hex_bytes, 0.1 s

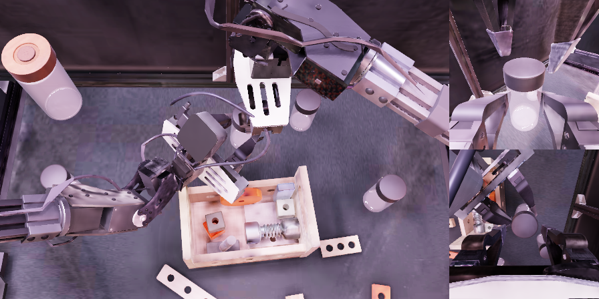R 35 540 272, -4 100 -1, -10 0 99, 52. L 29 602 273, 69 23 69, 70 3 -71, 36. Camera 752, 0 93 36, 100 0 0

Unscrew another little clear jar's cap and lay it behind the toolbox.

80480481D800800800002800800800800800800FFF
